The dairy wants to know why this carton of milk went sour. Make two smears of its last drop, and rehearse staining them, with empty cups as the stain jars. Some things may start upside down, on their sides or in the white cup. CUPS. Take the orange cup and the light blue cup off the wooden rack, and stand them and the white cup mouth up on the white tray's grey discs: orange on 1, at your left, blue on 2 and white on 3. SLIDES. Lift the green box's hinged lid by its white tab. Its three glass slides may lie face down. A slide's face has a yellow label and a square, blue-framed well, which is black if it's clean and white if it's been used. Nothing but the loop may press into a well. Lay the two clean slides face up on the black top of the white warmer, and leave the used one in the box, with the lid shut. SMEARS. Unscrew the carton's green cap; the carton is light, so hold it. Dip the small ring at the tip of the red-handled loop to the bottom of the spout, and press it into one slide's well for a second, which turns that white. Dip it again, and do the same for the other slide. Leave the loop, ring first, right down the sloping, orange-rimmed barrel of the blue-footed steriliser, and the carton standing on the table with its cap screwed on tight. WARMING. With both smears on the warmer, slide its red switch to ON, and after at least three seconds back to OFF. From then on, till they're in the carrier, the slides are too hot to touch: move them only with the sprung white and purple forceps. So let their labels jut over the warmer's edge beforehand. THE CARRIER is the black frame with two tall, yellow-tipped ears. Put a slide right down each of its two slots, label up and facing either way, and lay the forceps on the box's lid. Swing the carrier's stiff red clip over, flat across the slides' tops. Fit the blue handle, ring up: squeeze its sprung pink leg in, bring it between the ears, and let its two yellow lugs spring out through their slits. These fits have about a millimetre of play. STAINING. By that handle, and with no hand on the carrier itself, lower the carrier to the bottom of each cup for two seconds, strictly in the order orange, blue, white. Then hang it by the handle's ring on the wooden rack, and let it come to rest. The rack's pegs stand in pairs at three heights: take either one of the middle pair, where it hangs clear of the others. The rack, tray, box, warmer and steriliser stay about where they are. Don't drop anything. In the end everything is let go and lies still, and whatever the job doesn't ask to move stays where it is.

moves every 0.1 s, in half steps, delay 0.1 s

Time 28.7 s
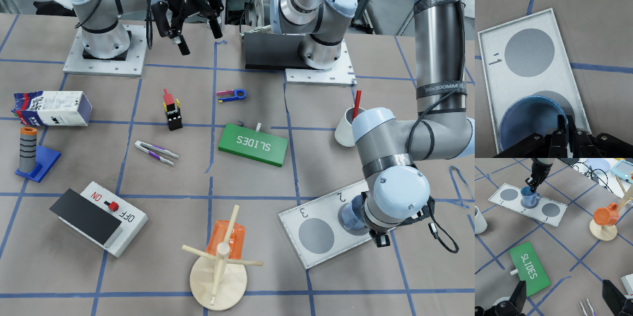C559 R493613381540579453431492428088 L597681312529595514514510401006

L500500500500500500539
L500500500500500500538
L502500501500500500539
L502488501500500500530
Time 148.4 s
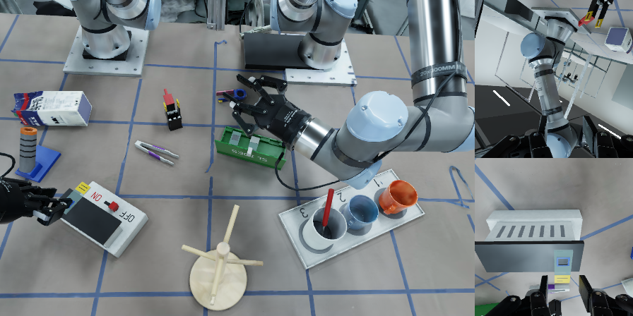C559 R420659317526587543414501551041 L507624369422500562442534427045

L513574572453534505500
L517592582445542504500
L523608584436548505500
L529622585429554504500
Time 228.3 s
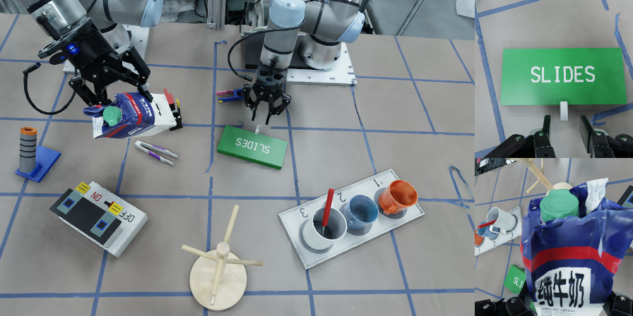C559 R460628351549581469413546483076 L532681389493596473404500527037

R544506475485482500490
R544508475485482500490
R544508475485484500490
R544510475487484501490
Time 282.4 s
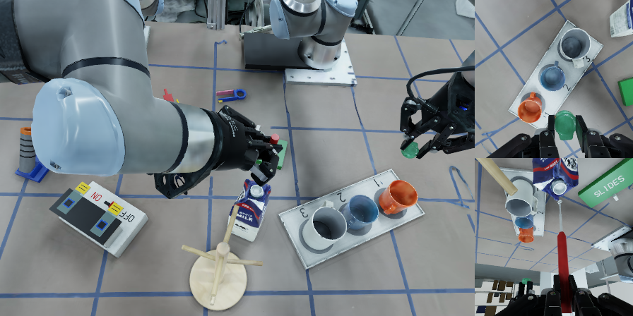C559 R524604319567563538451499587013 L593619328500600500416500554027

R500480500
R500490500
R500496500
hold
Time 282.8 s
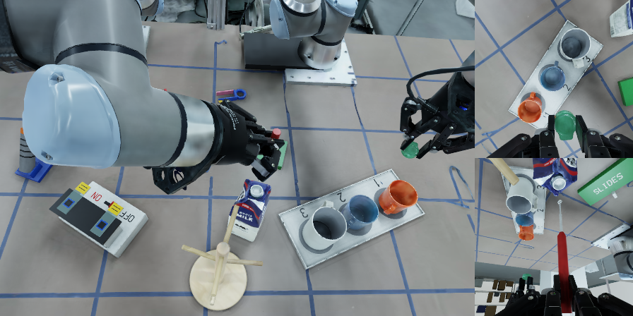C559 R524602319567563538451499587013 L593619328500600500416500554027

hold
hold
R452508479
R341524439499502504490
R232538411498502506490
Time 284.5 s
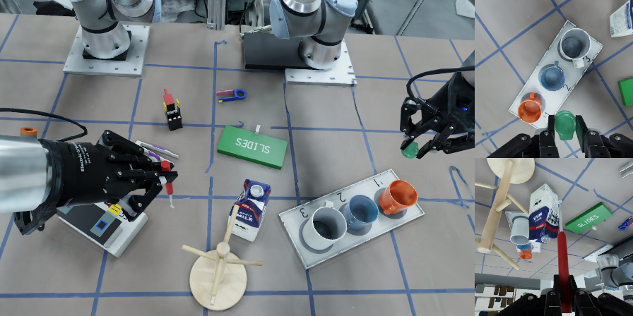C559 R483607306566565537452498588013 L593619328500600500416500554027

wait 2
R502496501
hold
R450528491
R332590483
R223650489501498496490
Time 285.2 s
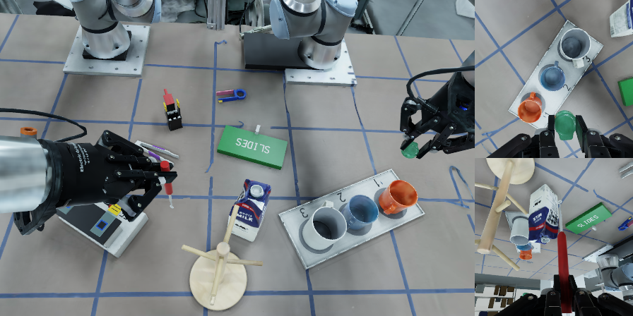C559 R482608306566565537452499588013 L593619328500600500416500554027

R244638494
R305604503
R333588514502498494490
R392558513
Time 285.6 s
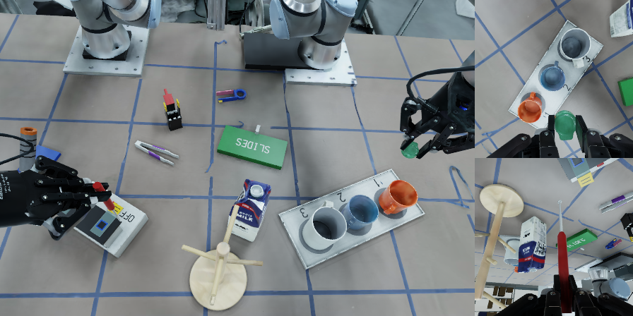C559 R451624305566564538451499587013 L593619328500600500416500554027

R425540509
R457524506
R477512504
R488506502
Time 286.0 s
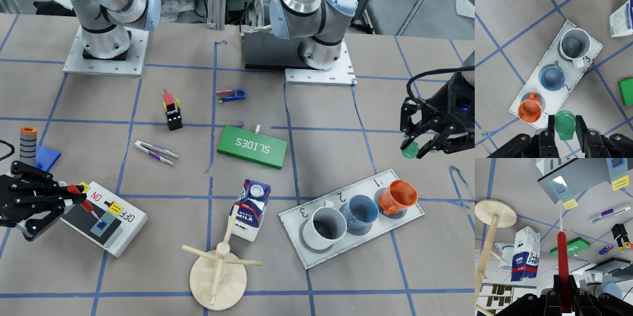C559 R443629306567563539451499587013 L593619328500600500416500554027

R494504500
hold
hold
hold
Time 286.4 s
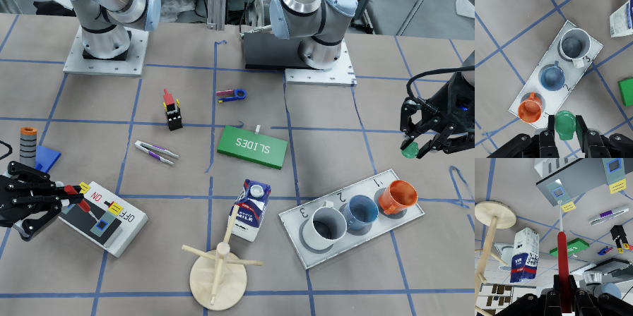C559 R442629306567563539451499587013 L593619328500600500416500554027

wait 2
R502506501
R502510501
R502512501
R504516501
R504516501
R504514501497500501490
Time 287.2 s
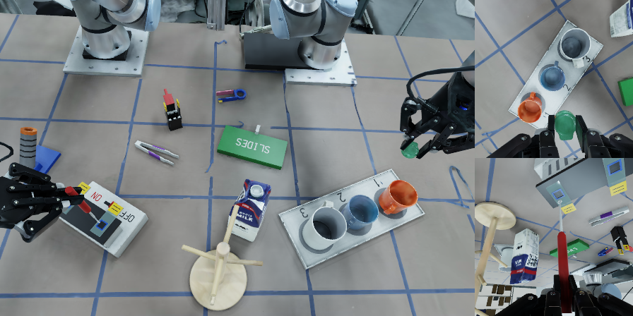C559 R442630306567563539451499587013 L593619328500600500416500554027

R502514501
R502510501
R502506501
R502506501
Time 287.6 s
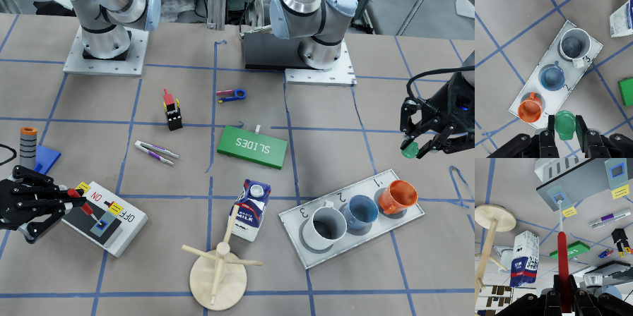C559 R442633306567564538451499587013 L593619328500600500416500554027

R502506501
R502506501
R502506501
R502506501
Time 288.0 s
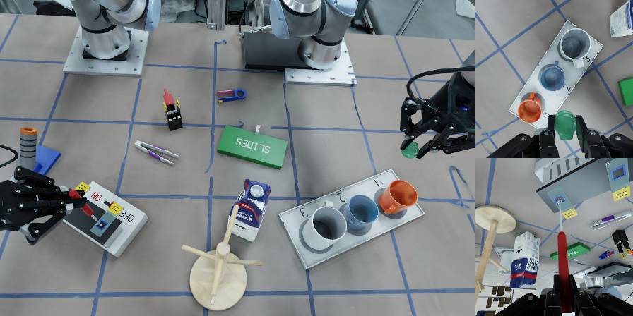C559 R442634306567564538451500587013 L593619328500600500416500554027

R501506503
R501506503
R501506503
R502506501
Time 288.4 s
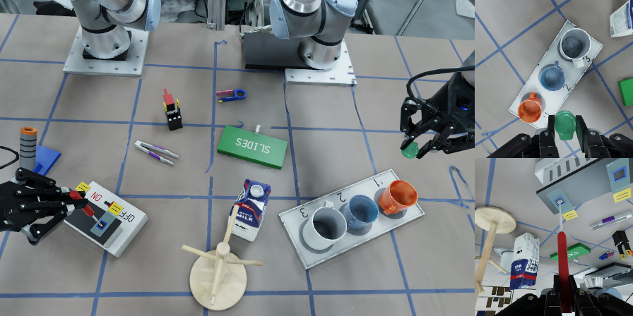C559 R442635306567564538451500587013 L593619328500600500416500554027

R502506501
R502504501
R502504501
R501504503
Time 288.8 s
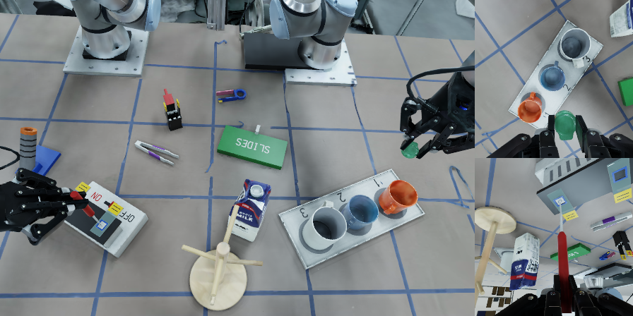C559 R442635306567564538451500587013 L593619328500600500416500554027

R501504503
R499504502
R499504502
R499504502
R499504502
R499504502
R499504502
R499504502
R499504502
R499504502
R499504502
R499504502
R499504502
R499504502
R499504502
R499504502
R499504502
R499504502
R499504502
R499492502
R499480502
R499476502
R502466501
R502460501
R502468501
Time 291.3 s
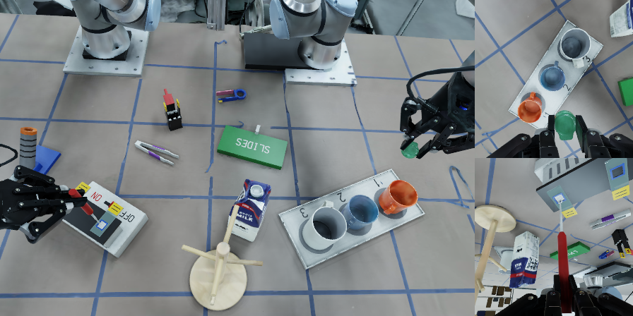C559 R442633306567564538451500587013 L593619328500600500416500554027

R502474501
R502484501
R500490500
R500492500
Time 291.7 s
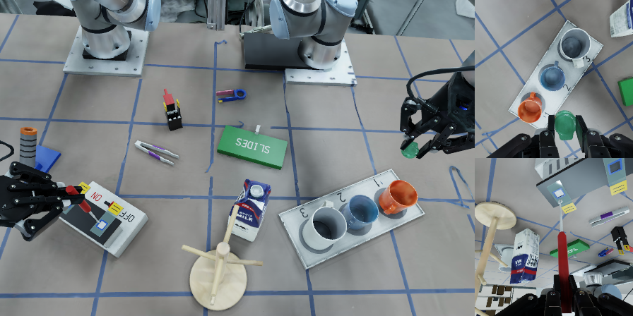C559 R442630306567564538451500587013 L593619328500600500416500554027

R500494500
R502496501
hold
hold
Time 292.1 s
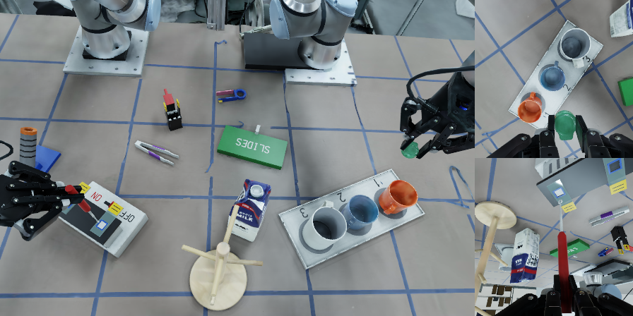C559 R442629306567564538451500587013 L593619328500600500416500554027

hold
hold
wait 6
R549474491
R661414484499502504490
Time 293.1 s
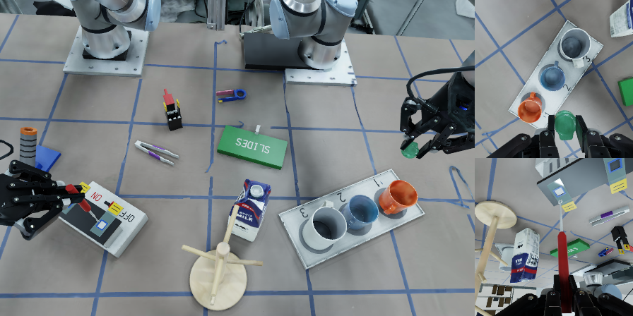C559 R443629306567564538451500587013 L593619328500600500416500554027

R774354492498502506490
R751368496
R694398504
R670410516
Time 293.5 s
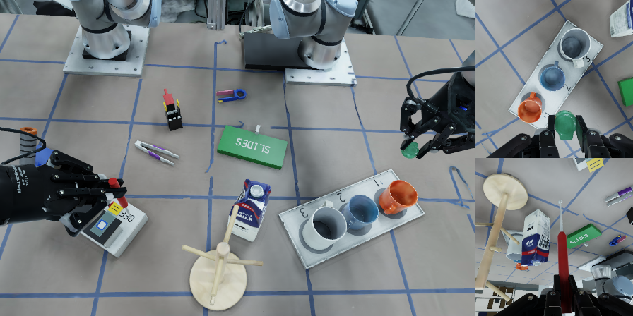C559 R466616305566566537451500587013 L593619328500600500416500554027

R613440514
R577458511
R545476507
R522488504
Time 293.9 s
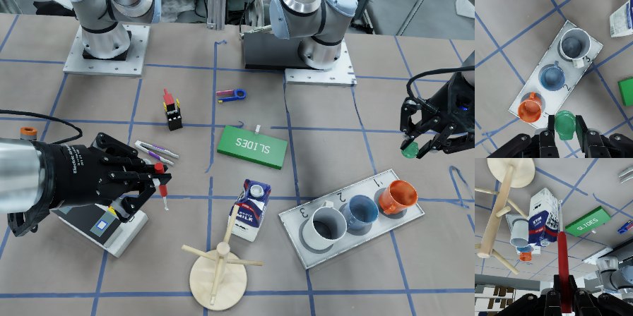C559 R482608306566566537451500587013 L593619328500600500416500554027

R510496502
R504498500
hold
hold
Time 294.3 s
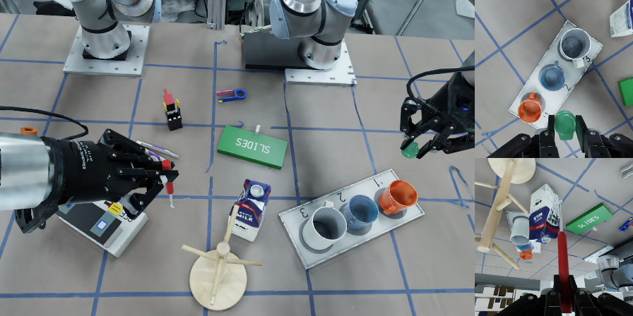C559 R484607307566566537451499587013 L593619328500600500416500554027

hold
hold
R550496509
R661484538
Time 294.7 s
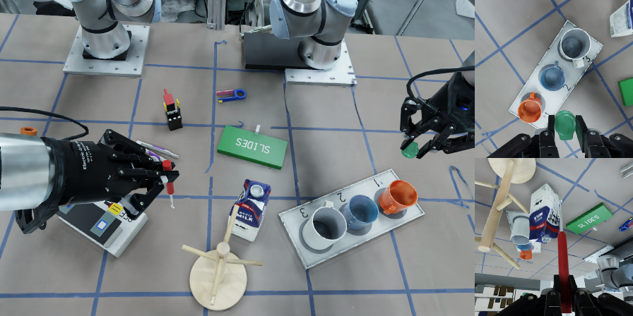C559 R484607307566566537452499587013 L593619328500600500416500554027

R769470576501500496490
R746470574
R738466583502498494490
R660474563502498494490
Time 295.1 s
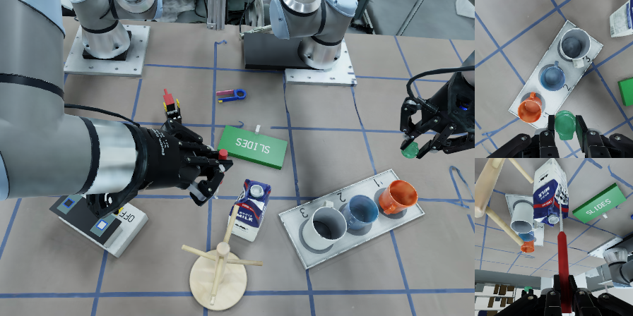C559 R508605312566565537452499587013 L593619328500600500416500554027

R601482544
R556488527
R526492515
R512494507
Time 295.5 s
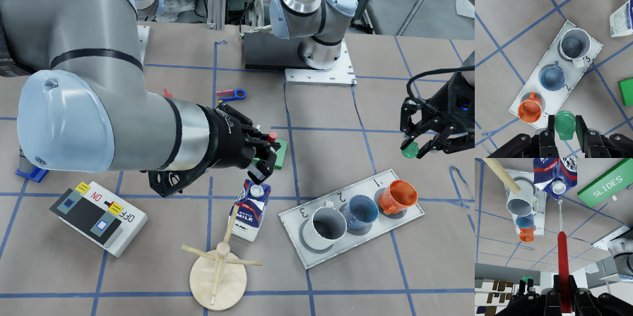C559 R523603318567564538451499587013 L593619328500600500416500554027

R505496504
R501496503
hold
hold
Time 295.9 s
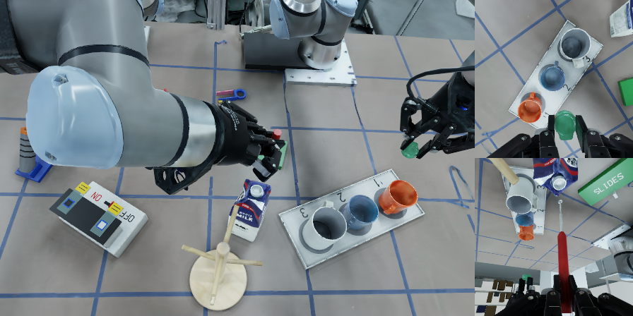C559 R524602319567563538451499587013 L593619328500600500416500554027

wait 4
R498514499
R500524500
R500534500
R502532501
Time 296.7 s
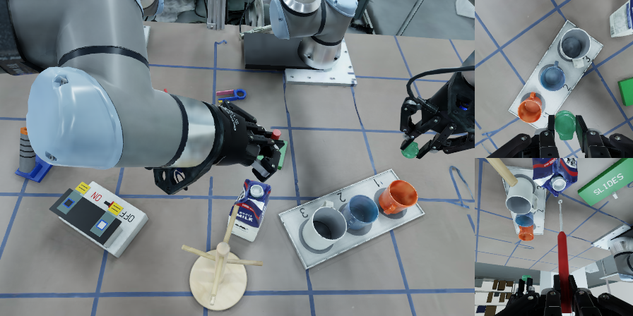C559 R524603319567564538451499587013 L593619328500600500416500554027

R502532501
R502532501
R502530501
R502530501
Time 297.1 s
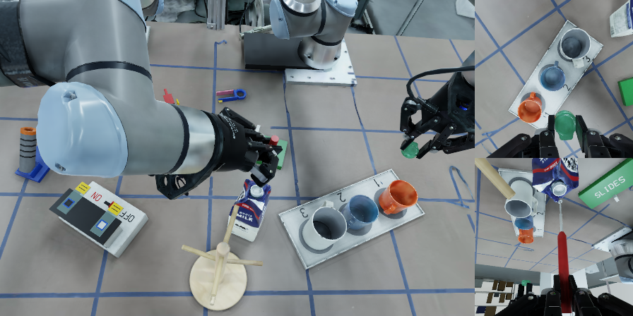C559 R524607319567564538451499587013 L593619328500600500416500554027

R502528501
R502526501
R502524501
R502522501
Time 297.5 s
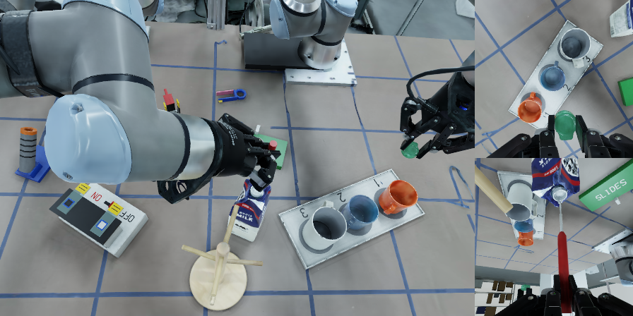C559 R524610319567564538451500587013 L593619328500600500416500554027

R502520501
R502516501
R502512501
R502512501
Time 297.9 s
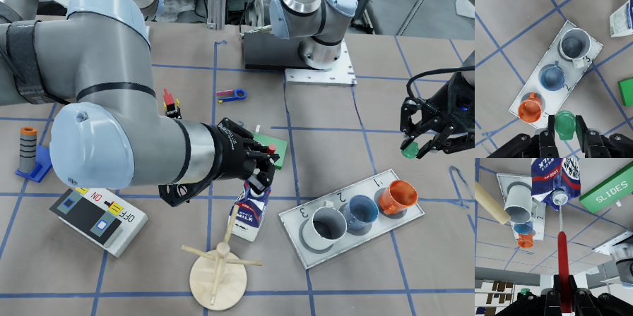C559 R524613319567564538451500587013 L593619328500600500416500554027

R502510501
R502510501
R501510503
R501510503
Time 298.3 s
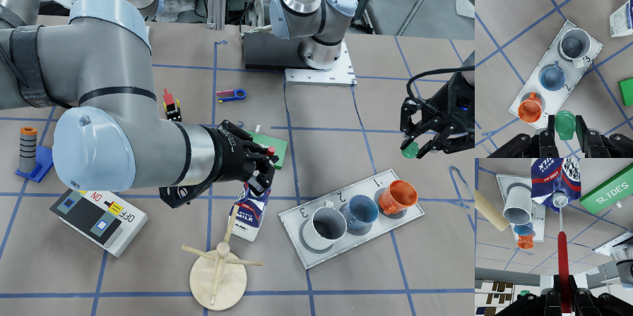C559 R524614319567564538451500587013 L593619328500600500416500554027

R501510503
R502508501
R502508501
R502508501497500501490
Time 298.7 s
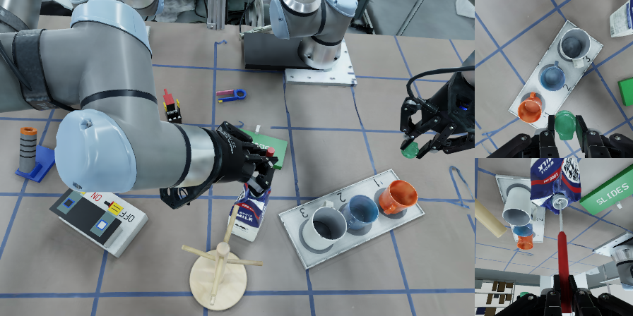C559 R524615319567564538451500587013 L593619328500600500416500554027

R502508501
R502508501
R502508501
R502508501
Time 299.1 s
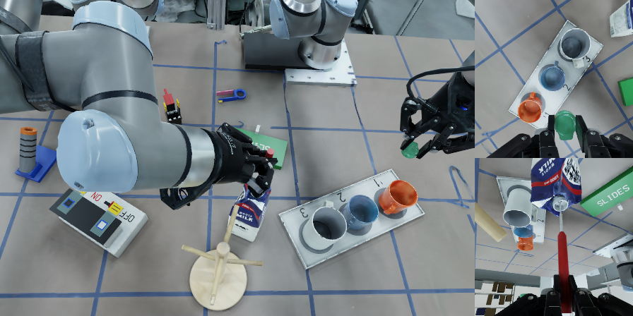C559 R524616319567564538451500587013 L593619328500600500416500554027

R502508501
R502506501
R502506501
R502506501
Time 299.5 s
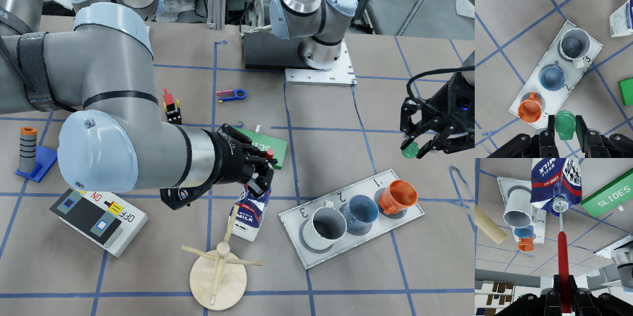C559 R524617319567564537451501587013 L593619328500600500416500554027

R501506503
R501506503
R501506503
R501506503
R502506501
R502506501
R502506501
R502506501
R502506501
R502506501
R502494501
R502482501
R502470501
R502470501
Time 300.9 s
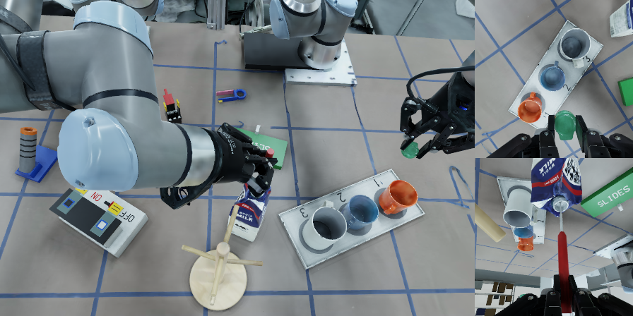C559 R524616319567564537451501587013 L593619328500600500416500554027

R502466501
R502464501
R502460501
R502458501
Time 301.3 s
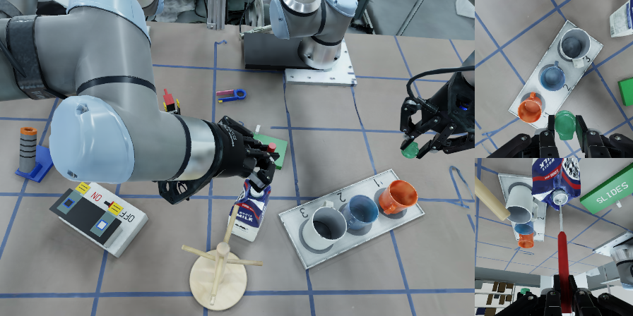C559 R524612319567564537451501587013 L593619328500600500416500554027

R502456501
R503466499
R503464499
R503464499
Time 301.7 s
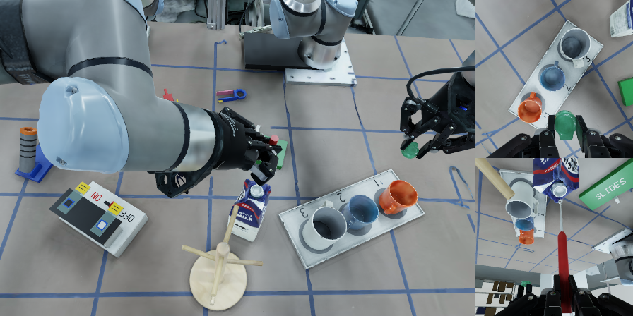C559 R524606319567564537451501587013 L593619328500600500416500554027

R503466499
R502474501
R502484501
R502492501
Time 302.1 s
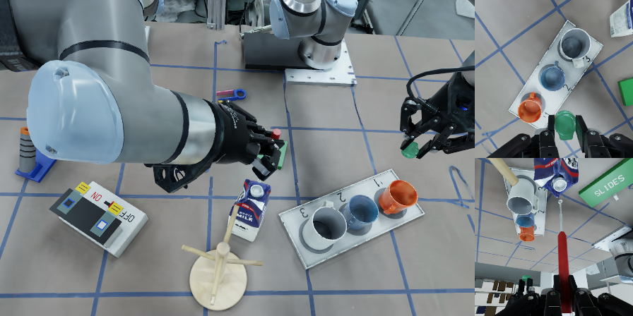C559 R524602319567564537451501587013 L593619328500600500416500554027

hold
hold
hold
hold
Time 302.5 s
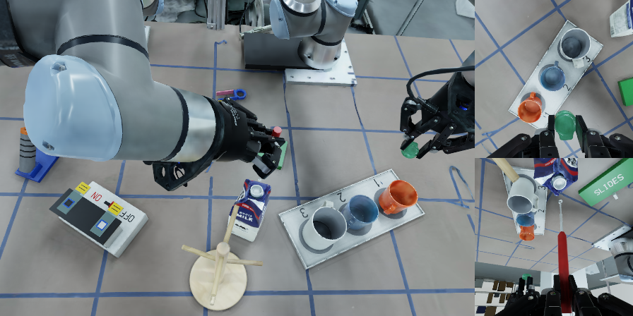C559 R524601319567564537451500587013 L593619328500600500416500554027

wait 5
R476508490
R411530469499502502490
R316560444498502506490
R211590431497504507490
R245576442498502506490
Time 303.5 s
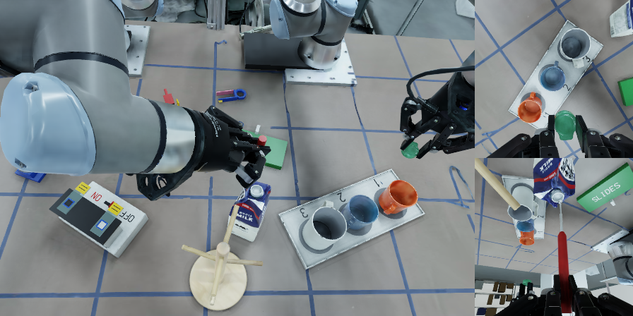C559 R515605316566565537451500587013 L593619328500600500416500554027

R306556462
R258566475
R192580495
R231568499
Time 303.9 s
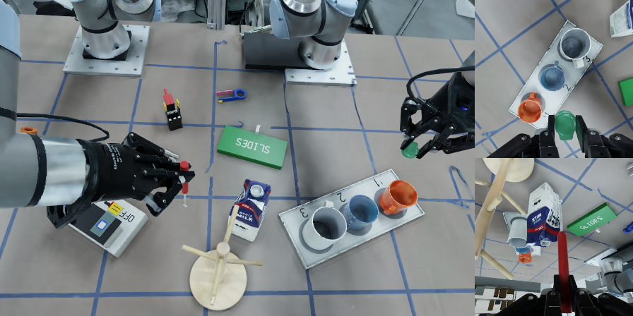C559 R485614309565567536452500588013 L593619328500600500416500554027

R295550507
R270554527
R245558547501498496490
R285548544
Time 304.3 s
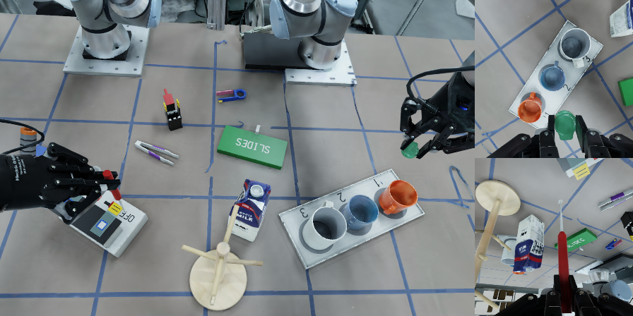C559 R455622310565567536452499588013 L593619328500600500416500554027

R286544557502498494490
R333532552502498494490
R382522542
R426512529
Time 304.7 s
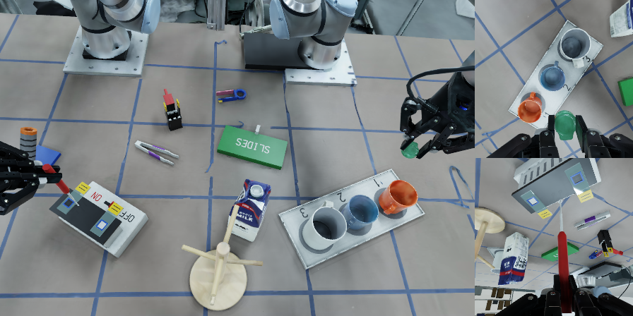C559 R427629316566565537451500587013 L593619328500600500416500554027

R461506517
R481500510
R490498505
R495498502
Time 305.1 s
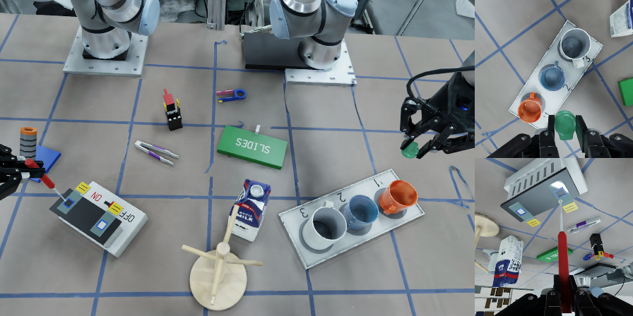C559 R422630318567564538451500587013 L593619328500600500416500554027

hold
hold
R503498499
R504500500
R504500500
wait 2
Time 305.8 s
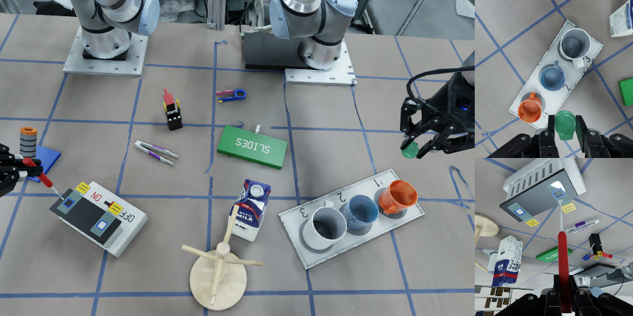C559 R422629319567564538451500587013 L593619328500600500416500554027

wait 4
R498504499
R498508499
R500512500
R500516500
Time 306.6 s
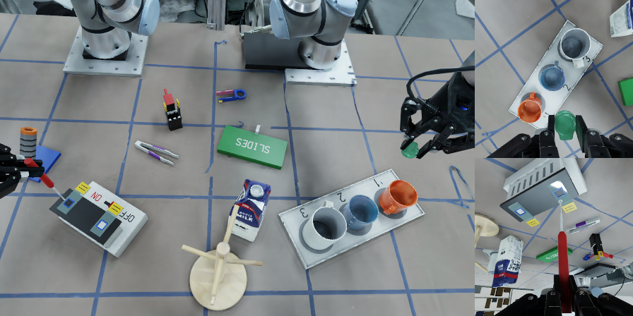C559 R422630318567564538451500587013 L593619328500600500416500554027

R500516500499500497490
R500516500
R500514500
R499512502
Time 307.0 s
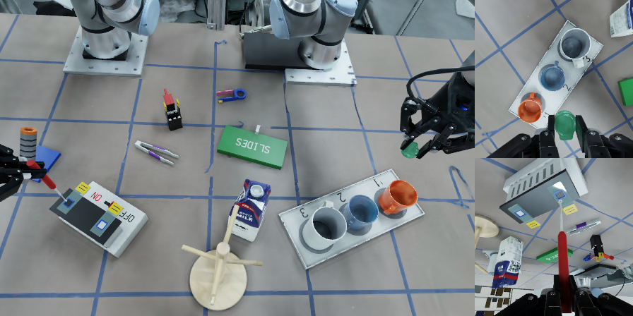C559 R423631318567564537451500587013 L593619328500600500416500554027

R497512501
R497510501
R498510499
R498510499
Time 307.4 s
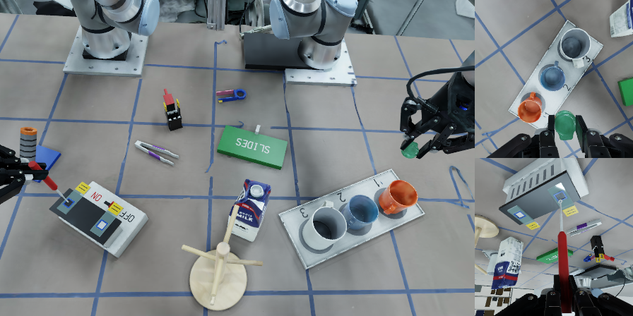C559 R423633319567564537451501587013 L593619328500600500416500554027

R498510499
R498510499
R498510499
R498510499
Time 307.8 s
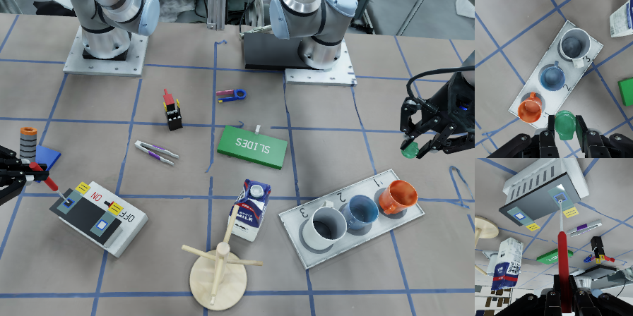C559 R423633319567564537451501587013 L593619328500600500416500554027

R498512499
R498512499
R498512499
R498510499
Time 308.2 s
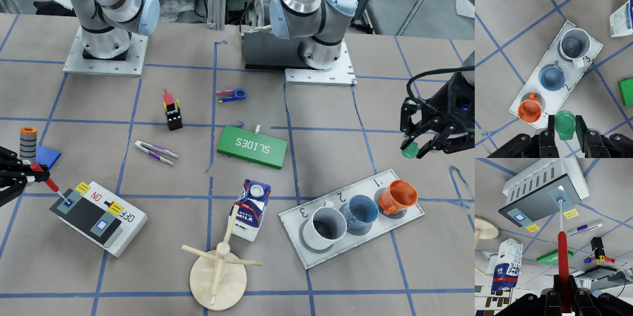C559 R423634319567564537451501587013 L593619328500600500416500554027

R498508499
R498506499
R498504499
R497504501
R497504501
R499504502
R499504502
R499504502
R499504502
R497504501
R498504499
R498504499
R498504499
R498504499
R498504499
R498504499
R498504499
R497504501
R497504501
R497504501
R497504501
R497492501
R497480501
R497476501
R500464500
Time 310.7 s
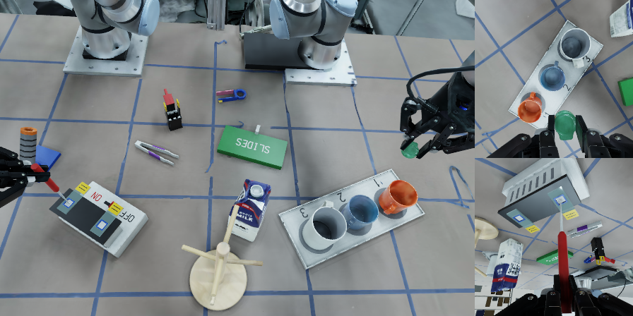C559 R422634319567564537451501587013 L593619328500600500416500554027

R500458500
R500466500
R500474500
R500482500
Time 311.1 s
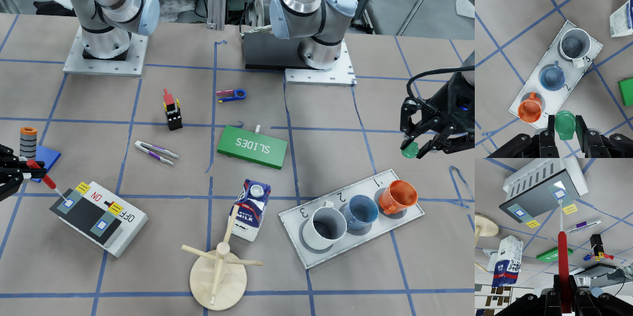C559 R422630319568563538451501587013 L593619328500600500416500554027

R500488500
R500492500
R500494500
R500496500
